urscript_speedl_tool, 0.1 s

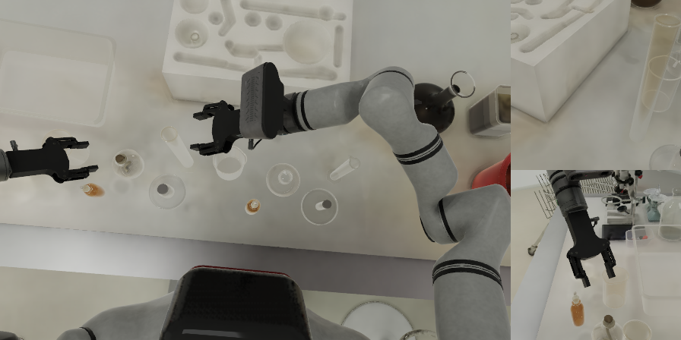R -67 570 186, -79 61 4, 6 1 100, 53. L -314 669 158, 63 72 29, 42 0 -91, 49. Camera 854, 6 98 20, 100 -6 0

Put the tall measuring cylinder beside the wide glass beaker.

speedl(in_tool([-0.003, -0.010, 0.016, 0.00, 0.00, 0.00]), a=5) # right
rq_move(45) # right
speedl(in_tool([0.000, 0.000, 0.000, 0.00, 0.00, 0.00]), a=5) # left
rq_move(59) # left
